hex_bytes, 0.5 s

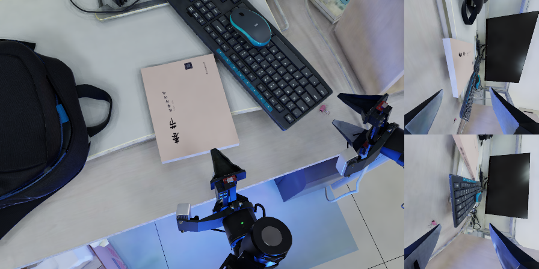R 272 677 282, -69 28 66, -19 -96 21, 88. L 27 677 171, -33 24 91, -7 -97 23, 88. Camera 795, 0 94 33, 100 0 0

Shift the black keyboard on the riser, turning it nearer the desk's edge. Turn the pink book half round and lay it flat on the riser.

7ED721AD878D7FC81600079270AAA47A091A7DE000
